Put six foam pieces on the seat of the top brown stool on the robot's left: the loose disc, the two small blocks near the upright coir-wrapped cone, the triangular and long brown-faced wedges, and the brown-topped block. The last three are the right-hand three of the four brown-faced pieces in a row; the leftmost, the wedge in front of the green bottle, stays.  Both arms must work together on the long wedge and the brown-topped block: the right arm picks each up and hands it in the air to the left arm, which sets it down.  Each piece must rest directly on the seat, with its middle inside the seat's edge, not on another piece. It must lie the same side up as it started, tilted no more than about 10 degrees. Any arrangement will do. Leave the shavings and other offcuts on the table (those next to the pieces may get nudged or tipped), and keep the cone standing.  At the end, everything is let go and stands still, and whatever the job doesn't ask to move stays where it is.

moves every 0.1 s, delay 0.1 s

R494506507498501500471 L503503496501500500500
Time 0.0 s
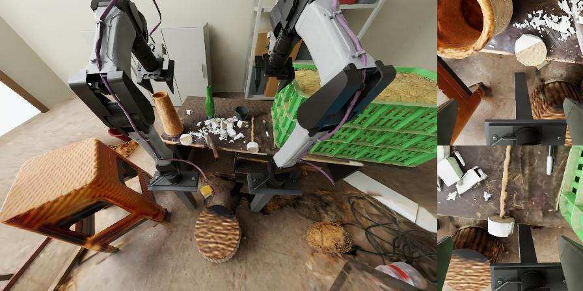C549 R548562380502588548600502494087 L436563385501588547600500497087

R488512514495502500471 L505506491502501500500
R479524527491504500483 L509511485506502500500
R471530536490506500500 L513511480510503500500
R465537542490508501500 L517520478511504499500
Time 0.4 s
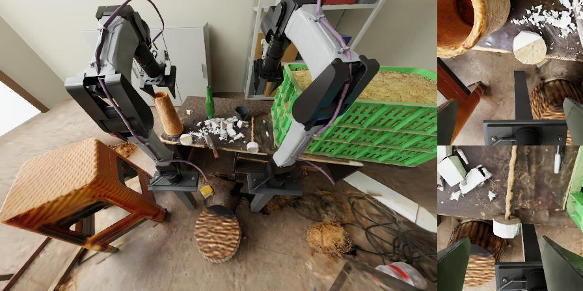C549 R544569385502592540600501493058 L437568382502588547600500496087

R462541545491510501500 L518528481511505498500
R461545545493511501500 L518539486510506497500
R460549545495512501500 L519544490510507496500
R463553540496512501500 L519549494510508495500
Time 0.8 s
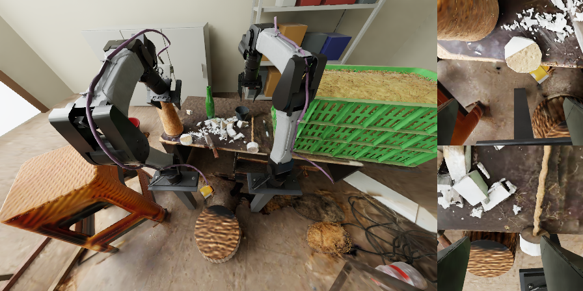C549 R531585399503597526599500486058 L442580377505581558600501491087

R465556537497512501500 L519552497510509495500
R473556528498510500500 L515555502511509496500
R478554521499509500500 L511556506511509497500
R488544509499506499500 L507554505509508498500
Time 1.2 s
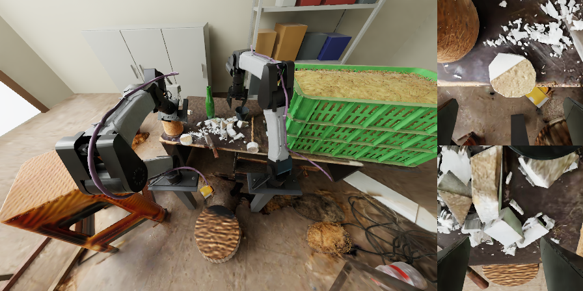C549 R520605410504598520597501477058 L446600378511573568599499484087

R496539501498504498500 L504551504507507499500
R499526499499503498500 L502540501504505499500
R500514499 L501531499502503500500
R500506500 L501515500502503500500
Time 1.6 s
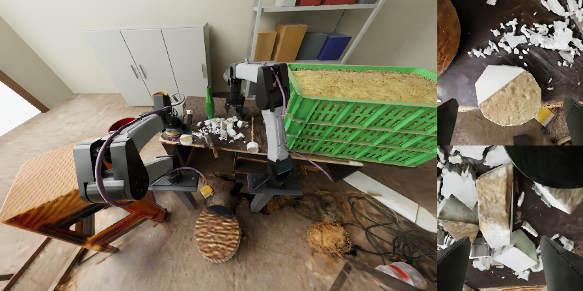C549 R518616411504598519596501474058 L447617379516568571598499479087

R500504501 L501505501
R500504501 L501498503
R500504501 L500497503
R500503501 L500497503
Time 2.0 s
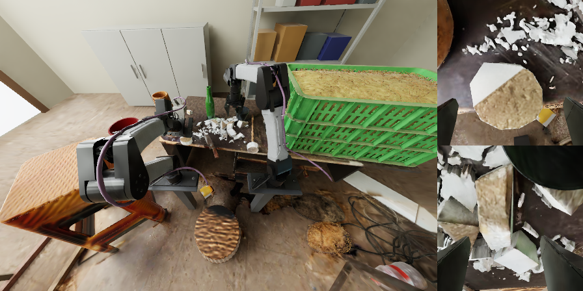C549 R518616411505598519596501473058 L447621378516569571598499478087

R500503501 L500497503
R500503501 L500497503
R500503501 L500497503
R500503501 L500497503
R500503501 L500497503
R500503500 L500497503
R501503500 L500498502
R501503500
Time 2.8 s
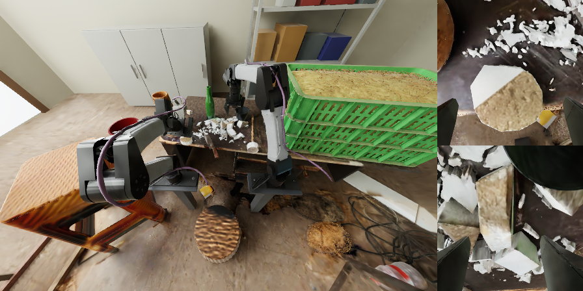C549 R518616411506598520596500473058 L447620379517568572597499477087

R501502500
hold
R500502500
hold
hold
hold
R500502500
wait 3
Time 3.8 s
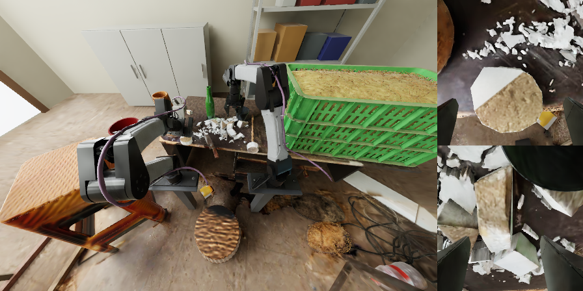C549 R518617411506598520596499472058 L447620379518567572597499477087

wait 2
R498506498500499500500 L499506500500498500500
R495512495 L497513501500496500500
R494518492 L497520500499496499500
R495517493499499500500 L497522499498495500500
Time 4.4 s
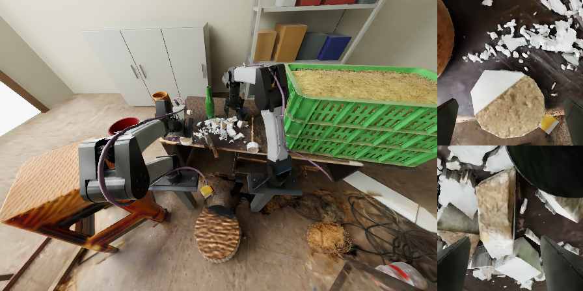C549 R517620411506598520596499473058 L447622380517566573597500477087

R498510496 L497518498498495500500
R500508498 L497515498498496500500
R500508499 L498513499498497500500
R501508499 L498512498498498500500
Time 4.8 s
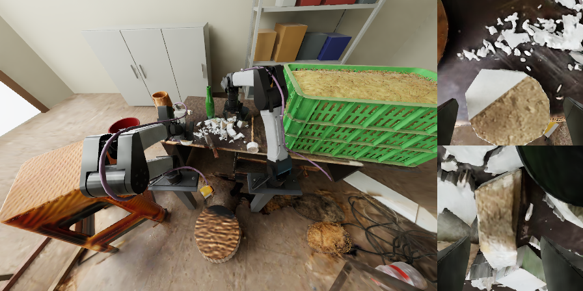C549 R516625409506598519597499474058 L447627379517566573598499479087

R500508499 L498511498498497500500
R500506499 L498508499499497501500
R501506498 L498508499499497501500
R500507499 L498509499
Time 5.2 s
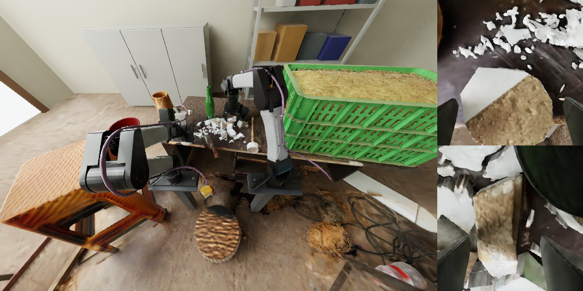C549 R516628409506598519597499474058 L447630379517566573598499479087

R500509499 L498510499
R500506499 L499508499498498500500
R501504498 L499505499
L499502499
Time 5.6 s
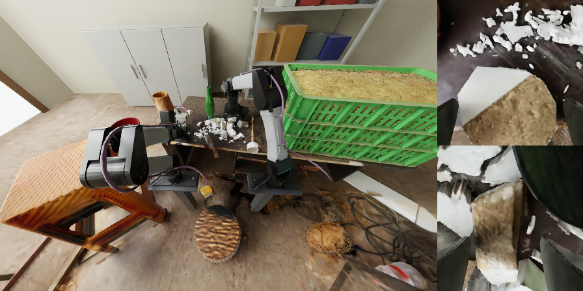C549 R516630409506598519597499474058 L447633379516566573598499479087

L498501499
L498501499
L498501499
L498501499
L498501499
L498501499
L498501499
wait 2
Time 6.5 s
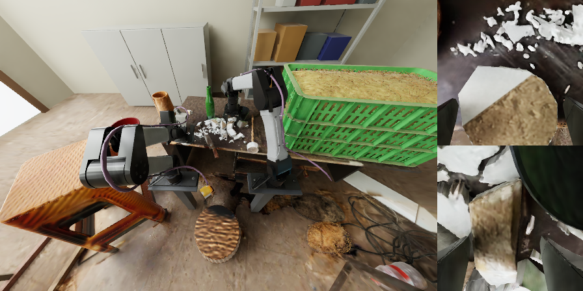C549 R516630409506598519597499474058 L447633379516566573598499480087

hold
hold
R500499500500500500495 L500501500499500500495
R500499500500500500495 L501500500500500500495
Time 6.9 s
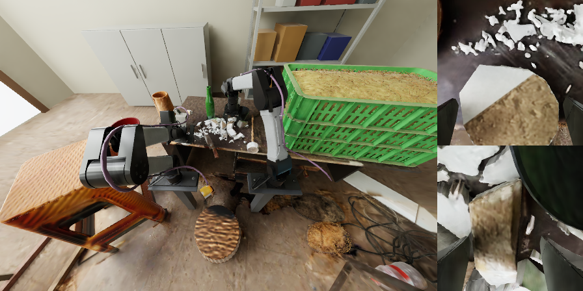C549 R516630409506598519597499474057 L446633379515567573598499481086

R500499500500500500492 L501500500500500500492
R500499500500500500492 L501500500500500500492
R500499500500500500492 L500500500500500500492
R500499500500500500493 L500500500500500500492
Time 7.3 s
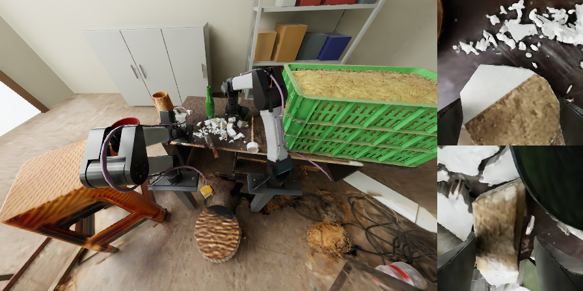C549 R516630409506598519597499474046 L446633379515567573598499481075

L501500500500500500492
L501500500500500500492
L501500500500500500492
L500500500500500500492
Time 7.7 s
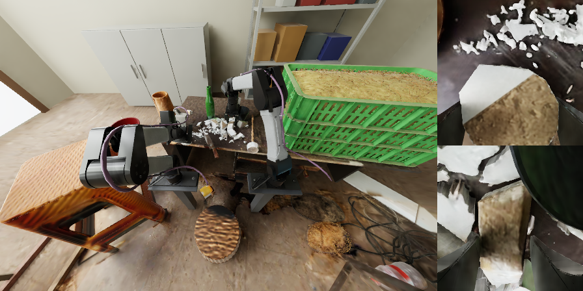C549 R516630409506598519597499474041 L446633379514567573598499482069

L500500500500501500495
L500500500500501500506
R502499500
R504499499
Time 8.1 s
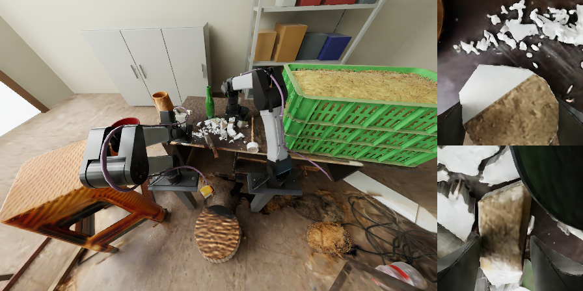C549 R516630409506598519597499474041 L446633379514567573598499482068

R504502499
R503505498
R502505499
R502503500501500501495
R502501500501500501495
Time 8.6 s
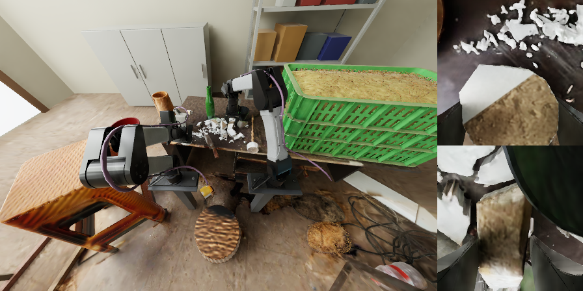C549 R517632408507598518597498474040 L446633379514567573598499482068

R501499500501499501492
R501498500501499501492
R501498500501499501492
R501498500501499501492
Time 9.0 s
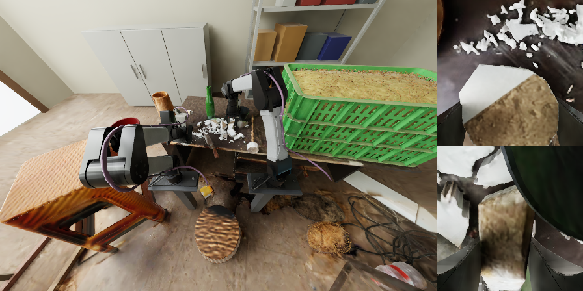C549 R517633408506598518597498474035 L446633379514567573598499481068

R501498500501499501506
hold
hold
hold
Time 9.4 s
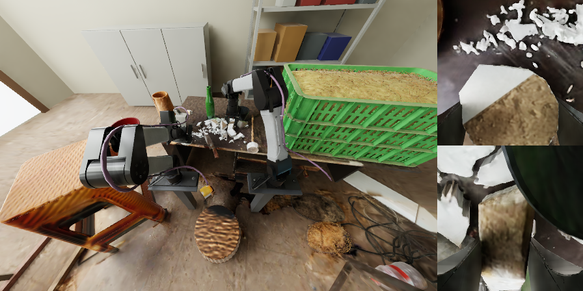C549 R517633408506598519597499474035 L446633379515567573598499481068

hold
hold
hold
R498488505502501501500 L500492500
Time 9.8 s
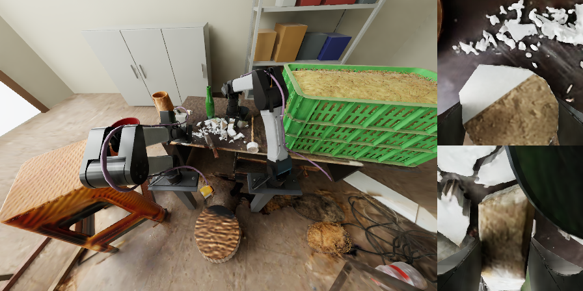C549 R517633408506598519597499475035 L446633379515567573598499481068

R497478511504501502500 L500483501
R497472512504501502500 L501466501499499501500
R496467514505501502500 L502450505500498501500
R497459515505501502500 L502434507501496503500
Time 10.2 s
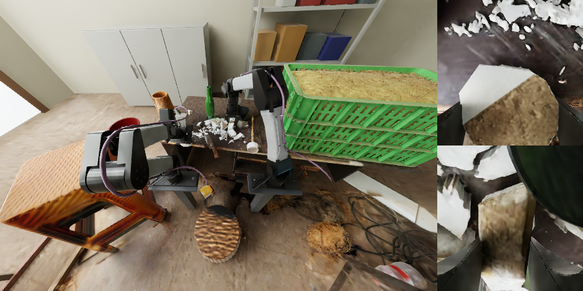C549 R517630408506598518597499475035 L447631375516573566598496480068

R499452514505501502500 L503428505500495504500
R497446505504503502500 L490427499498488506500
R497445493503506502500 L477426495497482508500
R496448479503510502500 L455429497498472510500
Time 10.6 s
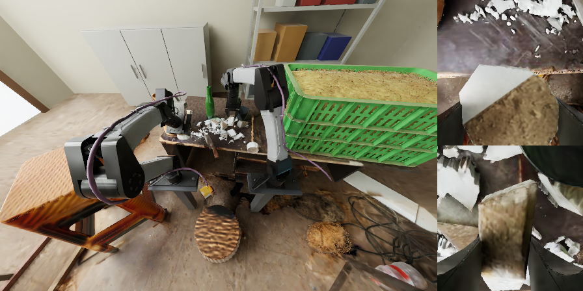C549 R516620408506598518597498475035 L449615372514580559598496481068

R493452471504514503500 L438434498499466511500
R495467466504522502500 L423444496499460510500
R499485461502527500500 L417450493499459510500
R503503470501528498500 L415458487499459509500
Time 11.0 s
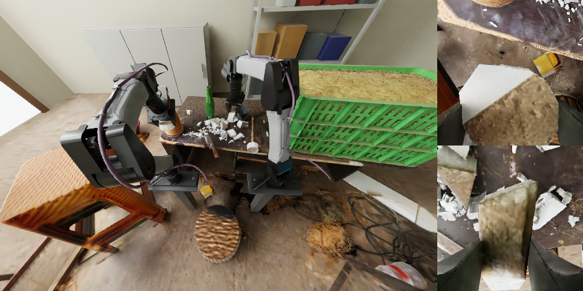C549 R517606397506598517593501463035 L430594368487585551598504518068

R504511482502526497500 L415462481499461509500
R502507493503519497500 L416467475499462509500
R500501501504512498500 L416470472499463509500
R500496504505507499500 L416476470499465509500
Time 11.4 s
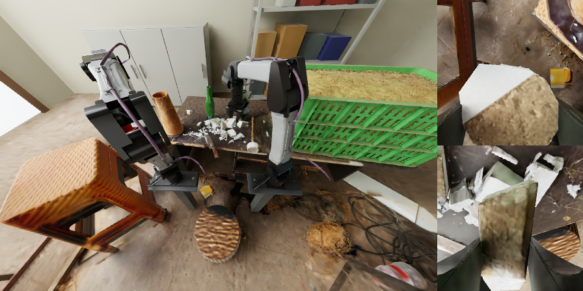C549 R518609389511599512583497445035 L402584362464586536580509559068

R500495504505505499500 L416479469499465509500
R501495504504504498500 L415481469501467509500
R500495504503503498500 L415480468502467510500
R500496504503502498500 L416482464503467511500
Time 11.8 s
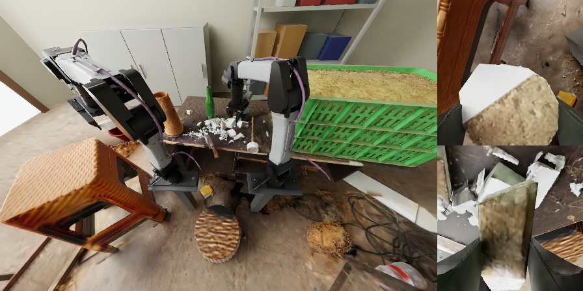C549 R518609389511599513582498442035 L375581352450585519553513584068

R500496504503502498500 L418483463504468512500
R500496504503502498500 L419488462505468512500
R500496504503502498500 L419493462505469512500
R500496504503502498500 L421501461506469512500
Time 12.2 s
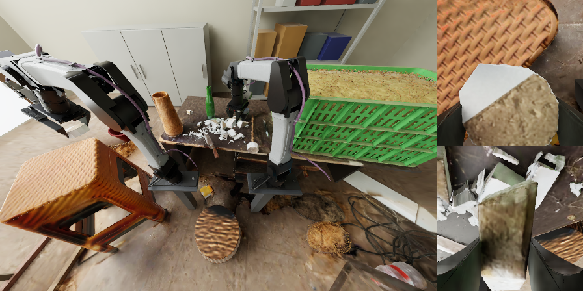C549 R518609389511598513581498442035 L348581341440580505523511597068

R500496504503502498500 L422506460506470512500
R500496504503502499500 L427513458505470512500
R500496504 L429518456505471513500
R499496503 L443526460504475512500
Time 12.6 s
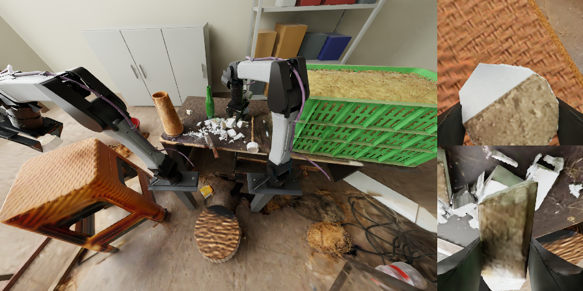C549 R518609389513598514581498441035 L323588329433574492494506600068

R499496503 L455530464503478510500
R499496503 L475528477502484507500
R499496502 L490533485500489502500
R499496502 L499529491499493500500
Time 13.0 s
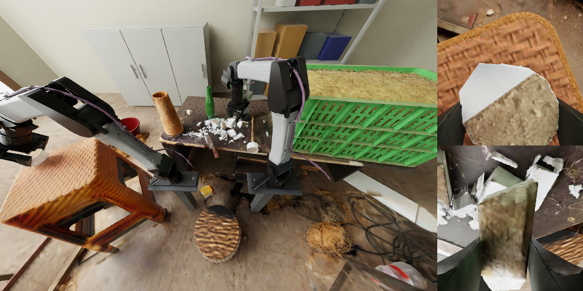C549 R518609389513598514580498440035 L308597321428568483477500597068

R499496502 L500521492499494500500
R499496502 L501513492499495500500
R499496502 L503513493499495498500
R499496502 L504513493499495498500
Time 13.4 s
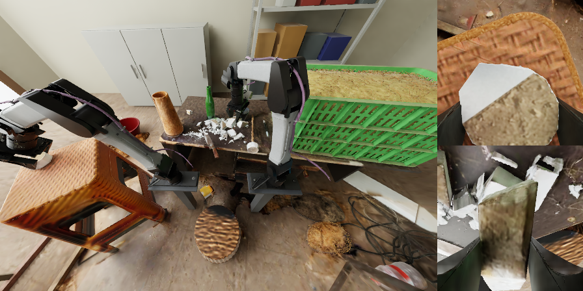C549 R518609389513598514580498440035 L307601321427566483476499597068

R499497502 L504512493499495498500
R498497502 L504513493499495498500
R498498502 L504513493499495498500
R499498502 L504513493499495498500
R499498502 L504513493499495498500
R499498502 L504513493499495498500
R499498502 L505513493499495498500
R499498502 L505513493499495497500
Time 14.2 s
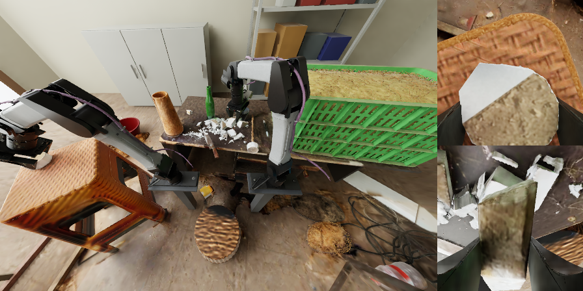C549 R518608389513598515580498440035 L307601321427566482475499597068

R499498502 L505513493499495497500
R499498502 L505512493499496497500
R499498502 L505512493499496497500
L505512493499496497500
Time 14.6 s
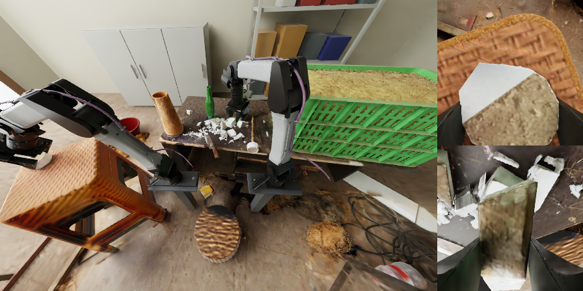C549 R518608390513598515580499440035 L307601321427566482475499597068

L505512493499496497500
L505512493499496497500
L505512493499496497500
L505507494499496497500
L505502493498496497500
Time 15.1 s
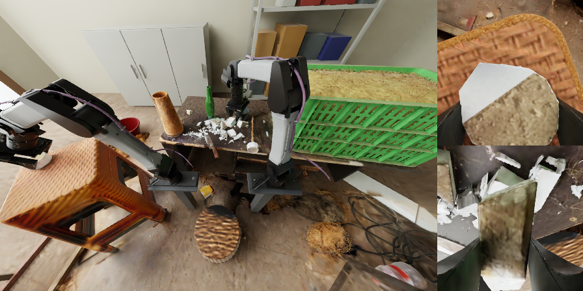C549 R518608390513598516580499440035 L307601321427566482475498597068

L504502494498496498519
L503501494498496498519
L501500494499497499512
L500500495
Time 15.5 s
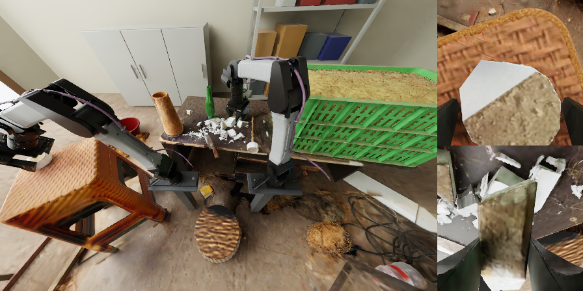C549 R518608390513598516580499440035 L308601320428567481474499596086

L500500496
L500500496
L498484496499498501500
L496468496499498502500
L494457496500498503500
L487446498500498507500
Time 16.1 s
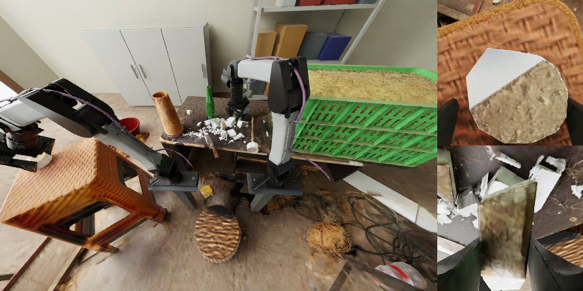C549 R518608390513598516580499440035 L311600319432571480473502596086

L490445501500499508500
L494448504499500507500
L507450510499503504500
L516447517498506503500
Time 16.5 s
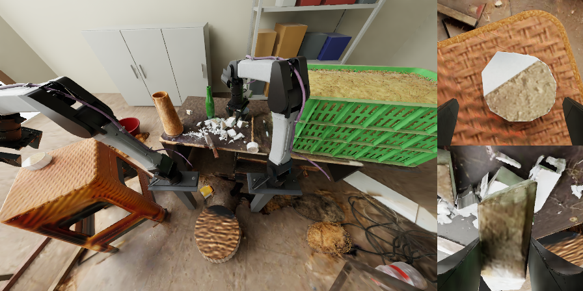C549 R518608390513598516580499440035 L311589319433571480473502596086

L532445528497510502495
L544436539496515502495
L556432546496519504492
L560433546497520506492
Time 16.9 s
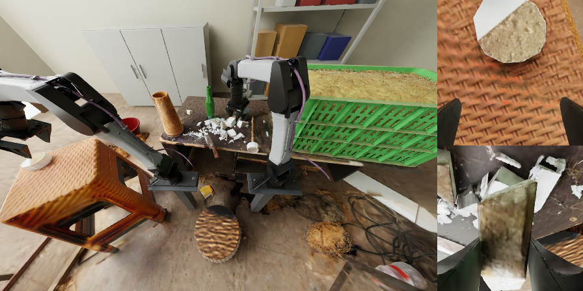C549 R518608390513598516580499440035 L325583326442579483482508598081

L566445545497522505492
L571463543496522501492
L572477542495524499492
L573482541496524499492
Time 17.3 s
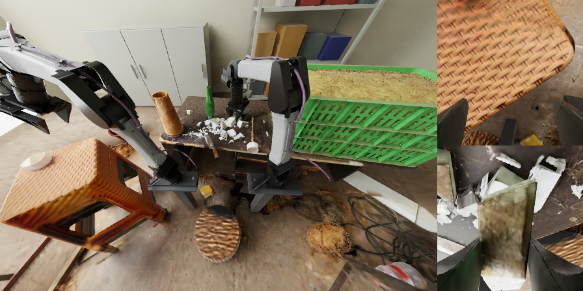C549 R518608390513598516580499440035 L347570340441580494505512599069

L574482538497525502492
L575482535499526504492
L576484532500527505495
L576486529501527506500
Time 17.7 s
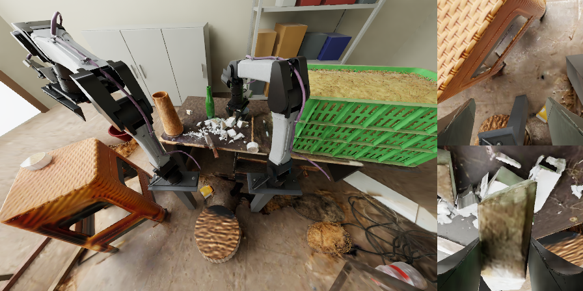C549 R518608390513598516580499440035 L370569353444583505531514594058

L576490528502528505500
L575492526502528503500
L574493528501528500500
L573495531500527498500
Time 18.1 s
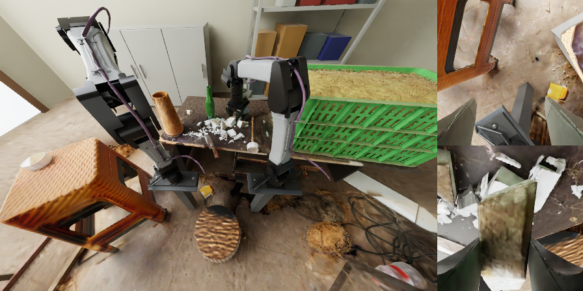C549 R518608390513598516580499440035 L400569364451583526565515574056

L571497535499525497500
L569496538500524497500
L569498540504524499500
L571499537509525499500
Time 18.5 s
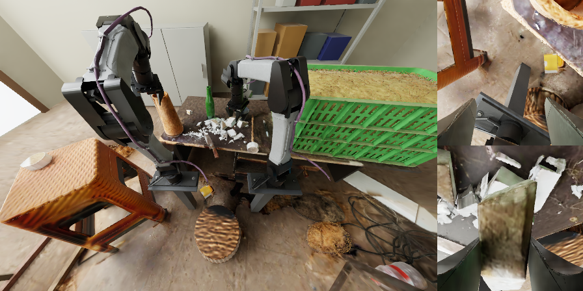C549 R518608390513598516580499440035 L426572375467589533587515546056

L573502529515527499500
L573511519516529498500
L571515505518530497500
L567512497521530496500
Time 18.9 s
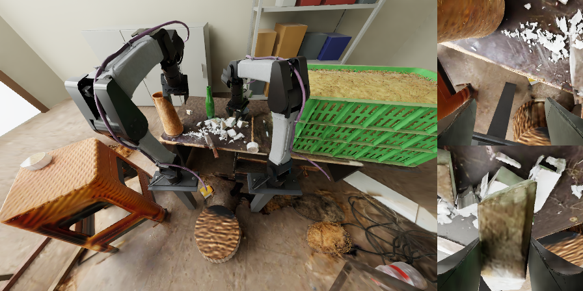C549 R518608390513598516580499440035 L451578386484584552598509516056

L563512488523530495500
L560515484523531494500
L555518478522530494500
L552519475522530493500
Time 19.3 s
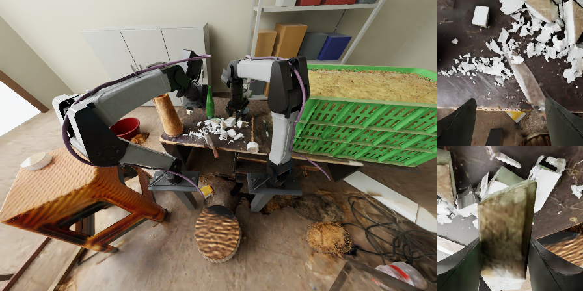C549 R518608390513598516580499440035 L472585384508571570599501487056

L548520472522528492500
L544520470521527491500
L539520472519525492500
L537519475517523492500
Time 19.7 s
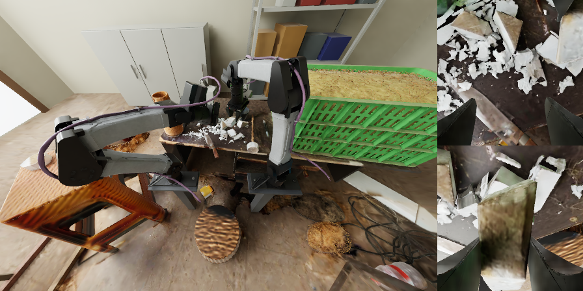C549 R518608390513598516580499440035 L490596375541547578589498454056

L534515488513518494500
L531512499509513497500
L526506507506509499500
L522505509503507500500
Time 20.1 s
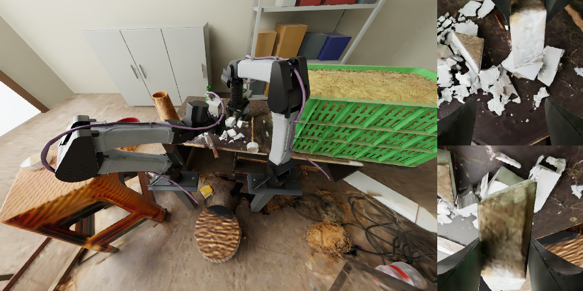C549 R518608390513598516580499440035 L500603374556533576581498441056

L515498505503505499500
L510492501503504498500
L506487501504503497500
L506487501504502497500
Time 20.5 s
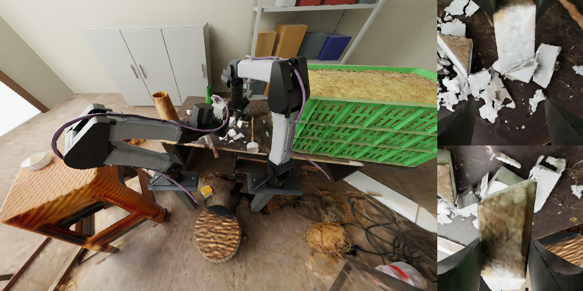C549 R518608390513598516580499440035 L503607375558535573579500438056

L505487501504502497500
L505488501504502497500
L505488501504502497500
L505488500503502498500
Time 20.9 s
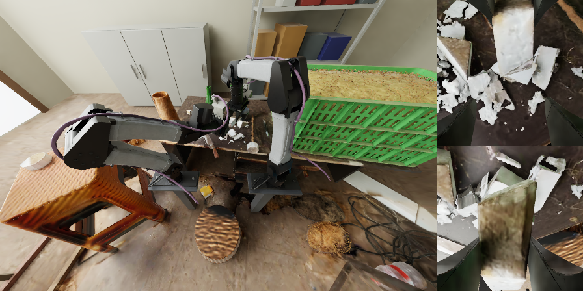C549 R518608390513598516580499440035 L504607375559534573578500438056

L504489500503502498500
L504489500503502498500
L504489500503502498500
L504489500503502498500
L504489500503502498500
L504489500503502498500
L504489501503501498500
L504489501502501498500
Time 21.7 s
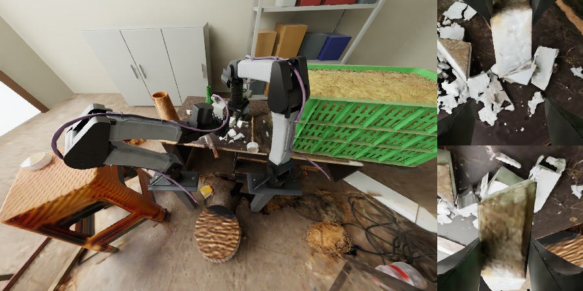C549 R518608390513598516580499440035 L504607375559534573578500437056

L503490501502501497500
L504490501502501497500
L503490501502500497500
L503491502502500498500
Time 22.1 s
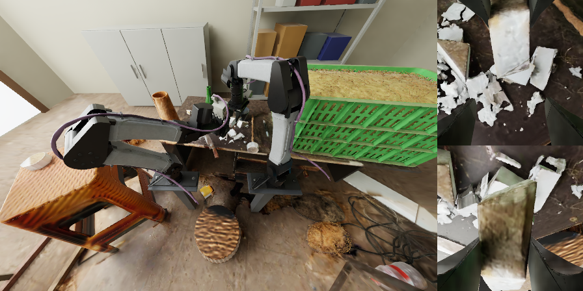C549 R518608390513598516580499440035 L504606375560534573577500436056

L503490502502500498500
L503490502502500498500
L503490502502500498500
L503490502502500498500
L503490502502500497500
L507491506502500497500
L512492511502500498500
L515497515
L516497517
